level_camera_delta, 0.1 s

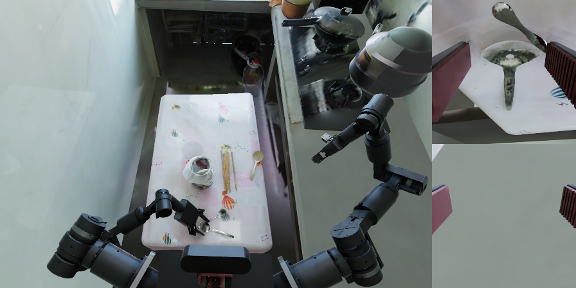R 446 965 547, 2 97 25, 79 -17 59, 86. L -59 1351 341, 46 88 -15, 31 0 95, 65. Camera 1370, 0 85 53, 100 0 0

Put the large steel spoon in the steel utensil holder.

R500500500500500500500 L500500500500500500490
